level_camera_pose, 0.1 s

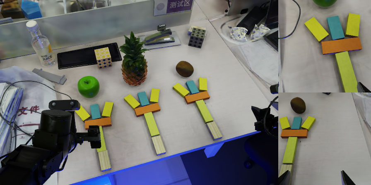R 352 559 344, -23 57 79, 96 1 27, 60. L -186 616 295, -1 76 65, 100 0 2, 87. Camera 720, 0 82 58, 100 0 0
R588640336477557579596501527060 L453654324499576565600500502087

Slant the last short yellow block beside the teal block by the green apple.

L443648311488567573599500516087
